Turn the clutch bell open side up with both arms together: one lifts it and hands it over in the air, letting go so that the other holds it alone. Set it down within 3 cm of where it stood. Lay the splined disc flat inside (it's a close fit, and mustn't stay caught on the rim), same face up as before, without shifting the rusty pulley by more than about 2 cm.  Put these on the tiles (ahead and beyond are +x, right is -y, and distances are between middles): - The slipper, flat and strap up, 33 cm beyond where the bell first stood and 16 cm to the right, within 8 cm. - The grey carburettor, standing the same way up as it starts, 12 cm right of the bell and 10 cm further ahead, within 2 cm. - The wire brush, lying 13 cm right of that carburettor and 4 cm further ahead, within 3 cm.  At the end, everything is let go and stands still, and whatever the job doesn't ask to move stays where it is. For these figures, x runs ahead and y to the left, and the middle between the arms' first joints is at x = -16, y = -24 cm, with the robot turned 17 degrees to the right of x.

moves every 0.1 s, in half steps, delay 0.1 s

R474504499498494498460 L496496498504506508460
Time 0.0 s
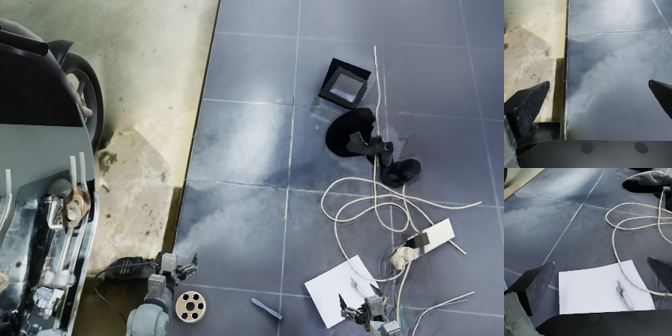C563 R572819308477558578596500528102e597729172 L437821337511558580599501485102e416766187

R448506499494490496460 L492492494507510518460
R430504500494486496467 L489492491507514522460
R426502502496484494487 L492488492509516524463e446474493
R426504502494486494500 L489490491511516525476e446472495
R424502502494486496500 L493490490511516523487
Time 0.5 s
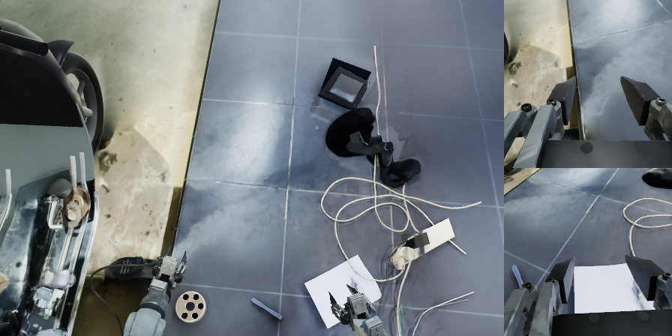C563 R558821307473564572593497537059e599731175 L435819336510554584595519476045e408762186

R424502502494484496500 L491492488509514524500
R426504502494486494500 L489490491509514526500
R428502502496486494500 L491490490509516524500
R424502502494484496500 L489490491509516524500
R428506502494484496500 L487490491509516526500
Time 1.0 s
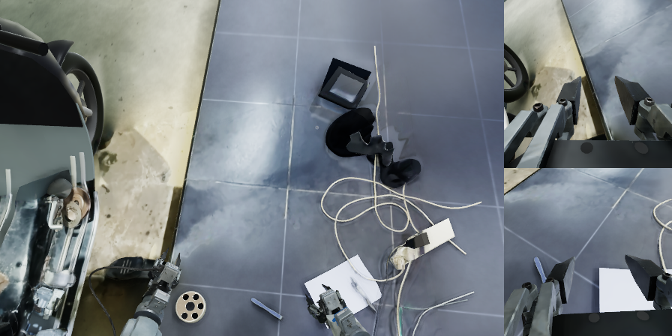C563 R539824306467571562586496550059e601739183 L431815334511547587583545466037e397755185

R428504504496486496500 L489490491511516523500
R428508500494486496500 L489492491511514523500
R426506500494486496500e503538552 L489496489509514526500
R426508502494484494500e503538558 L489492489509516524500
R428510500494484494500 L487492491509516524500
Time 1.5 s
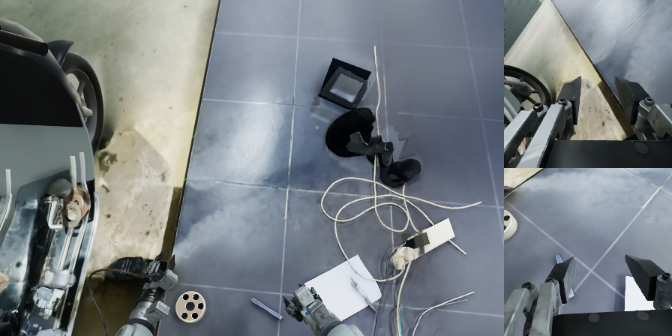C563 R523827305464576554580495560059e601747193 L429812332513541590567564461037e390749185

R428512502494484496500 L485494491509514526500
R428516498492484496500 L487492491509514526500
R432518502494488494500 L489492489509516524500
R442522501497486490500 L489492491509516524500
R432522496496486494500 L485494491509514526500
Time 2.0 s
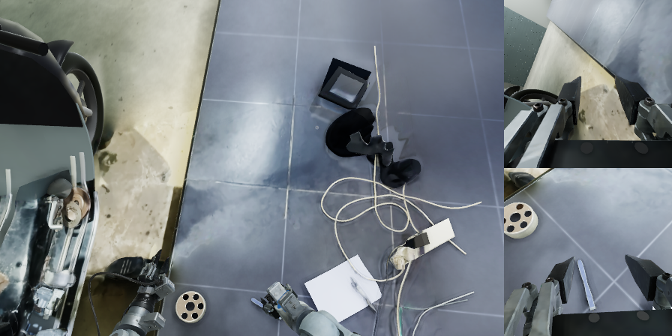C563 R503831305461581544571496570059e606753222 L426809330517535592542582461037e381742186

R436524497496488496500 L485492491509514526500
R438524501498490496500 L487492491509514524500
R436526499498490496500e469514596 L487490491509516524500
R436526499498490496500e465512594 L485492491509516526500
R440528501498490494500 L484492493511514525500
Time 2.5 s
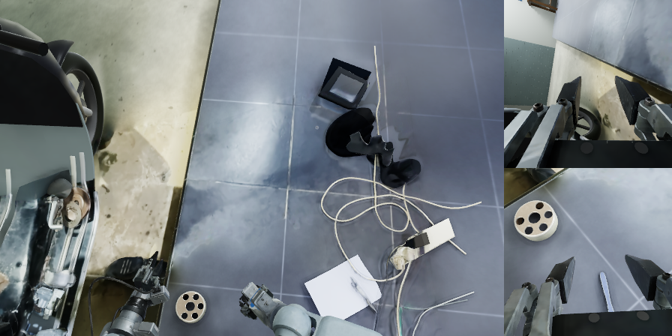C563 R488836304460583538565497576059e602756245 L423806328522531592520591464037e375735188

R438530501496490494500 L485492491509514524500
R440530501496492496500e450512571 L485492491509514524500
R442530505498492496500 L488490493511516525500
R442534501496492496500 L485492491509514526500
R442534499496492496500e441508557 L483492491509514526500
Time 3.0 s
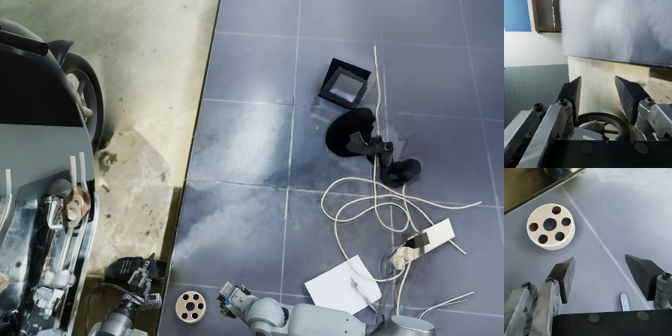C563 R469844304459586531559499581059e588761263 L420803326529527592491596474037e369728191

R444534501496492494500e441502561 L485490491509516526500
R470520506500494496500 L490496497505508514500
R474518503500496496500 L492496496505506512500
R468524500498496496500 L492494494507510516500
R460520498496494498500e457488550 L490496495507510516500
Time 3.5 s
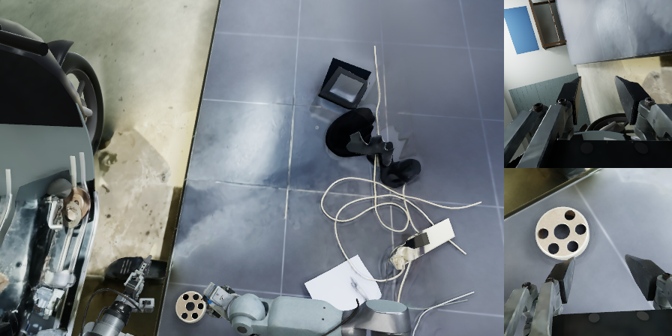C563 R458850303460588527554499584059e577762273 L418801325534526590473595482037e365722193

R484514503e477474555 L492498498504504508500
R491510513 L494500498502502506500
R486512503500498498500 L494498498502504508500
R482510497e474484535 L494496498502504508500
R486510501500498498500e476476545 L496498498502504506500
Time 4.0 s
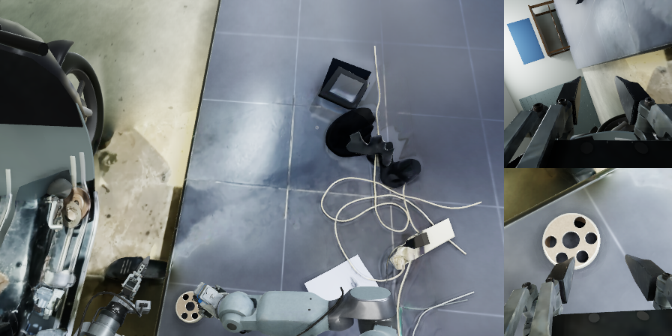C563 R453853303460589524553501585059e570760280 L417800324535526590466593486037e363719195

R490508509 L498498498502504506500
R490508503500496498500 L496498498502502506500
R490508501e480480531 L496498498502502506500
R488506503e476474537 L498498498502504504500
R496504506
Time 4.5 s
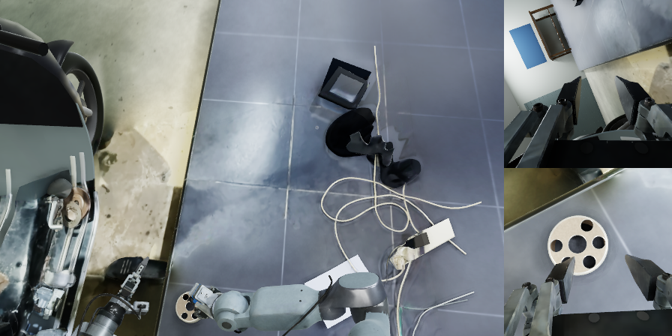C563 R450854303460589523551501586059e566756287 L416800324536526589462592489037e363718195

R502504502
hold
hold
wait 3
R492522508
R485544515
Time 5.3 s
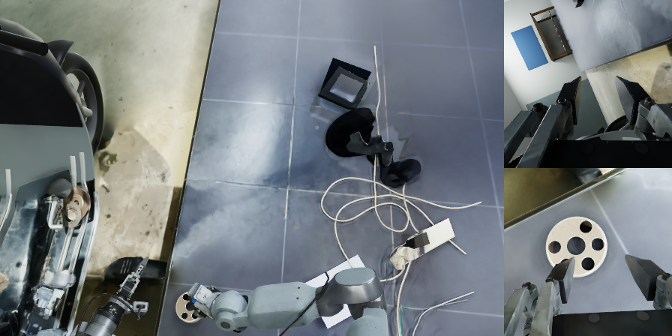C563 R449855304460589523550500586059e563755289 L416800324537526589462592489037e362717196

R483554515
R489550511e462502506
R490542509e466500508
R494524508
R494518506
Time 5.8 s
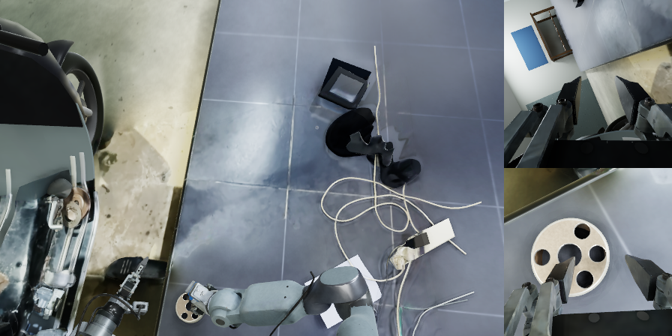C563 R445866307461589523551500586059e555756290 L416800324537526589462592490037e362717196

R490518503
R490520501
R494518498
R496516498
R494516498
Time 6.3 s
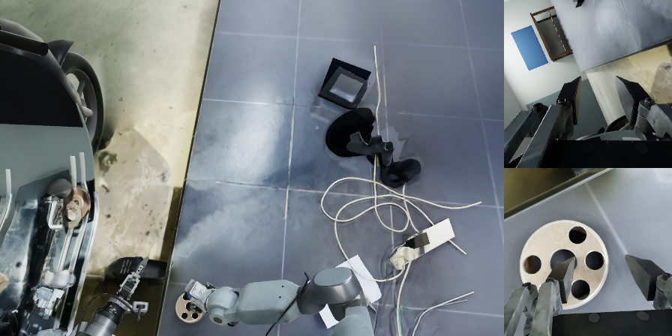C563 R444870309461589524551499586059e552757290 L416800324537526589462592490037e362717196

R492516496
R494514496
R496508496
R498504494
R498502494
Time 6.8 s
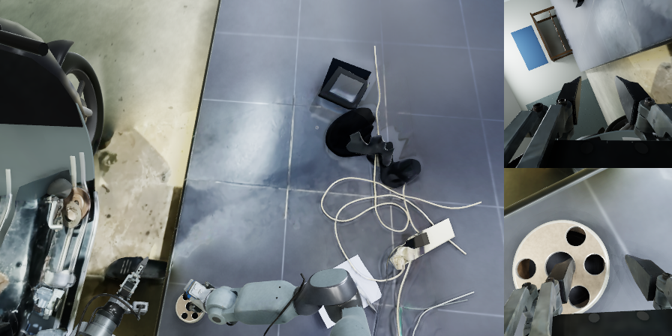C563 R443872310461589524551499586059e550757289 L416800324537526589462592490037e362717196

R498500494
R498500494
R498500494
R498500494
R498500496
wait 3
R498500498498500500460
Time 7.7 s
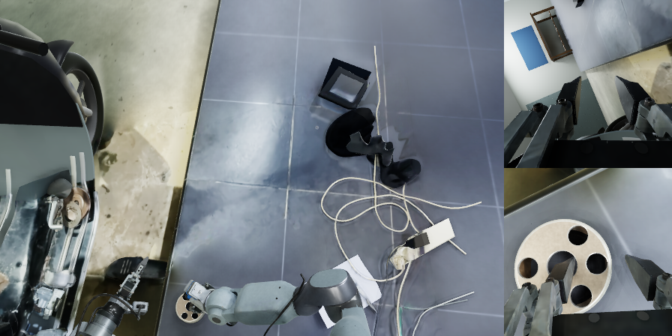C563 R443872309461589523551500586059e550758289 L416800324537526589462592490037e362717196

R500500498500500500460
R502500504500500498460
R504502506500500498462
R502502506500500500462
R502500504500500500462
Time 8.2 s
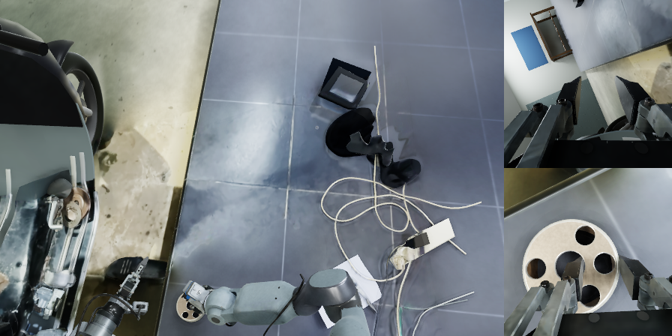C563 R442872308461589522550500587039e550757289 L416800324537526589462592490037e362717196

R504500504
R504500504
hold
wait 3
R502476500496502508490 L512500497502506500500
R504452502495504518490 L526498493502514498500
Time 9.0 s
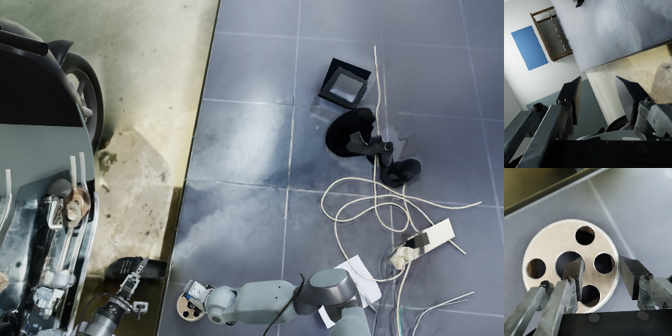C563 R443872309460589522550501586039e552757289 L417800323538525589462592490037e362717196

R500428504491506527490 L530500490502518496500
R492414498490504531490 L530500490504518498500
R494424498492504528490e567490488 L524502493502514498500
R500426500493504526490e569492480 L524500493502514498500
R506424498492504528490 L528498493504516498500
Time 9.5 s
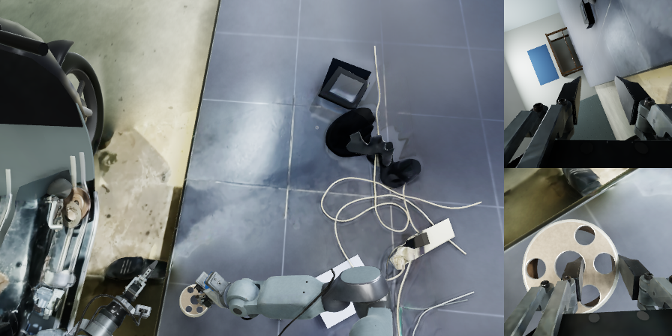C563 R448856311443580519553518583039e571752288 L425799321553522582463593499037e361718200

R508426500491504527490 L528500493504516496500
R510434503492506530490 L532500490504518496500
R510436505490506539490 L538500490504522496500
R516450503488506539490 L539500488504524496500
R516458501486508537490 L540498490504522496500
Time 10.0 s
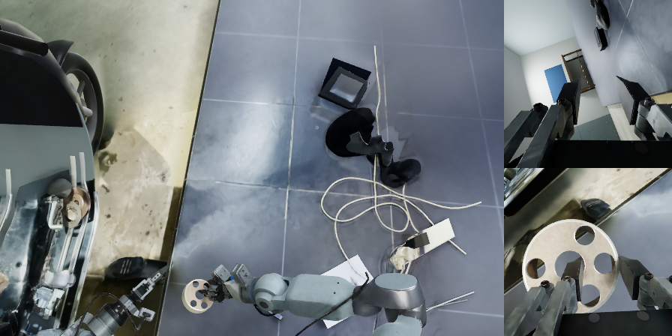C563 R453843311425565516549537579039e586749283 L434799317567517572467594508037e361721203

R516460505486508537490e536510454 L540500490504522496500
R520462507488508537490e530514454 L542498490506524496500
R525464511488510537490 L540498490506524496500
R527464511488508537490 L540498490504522494500
R531464512490508537490 L540498490504522494500
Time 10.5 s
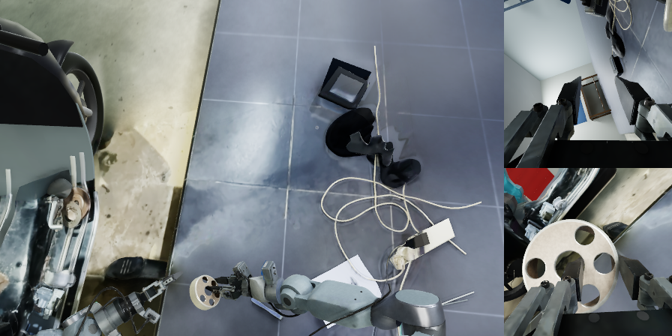C563 R460833312408536515536563569039e595750273 L446798313583511554475595519037e362728209

R535464512490508537490 L542498490506524496500
R535466512488508535490 L542498492506524496500
R535466512488508535490 L542498492504522494500
R537464514490510537490e492528462 L542498492504522494500
R535466512490508537490e486532463 L540498492506522496500
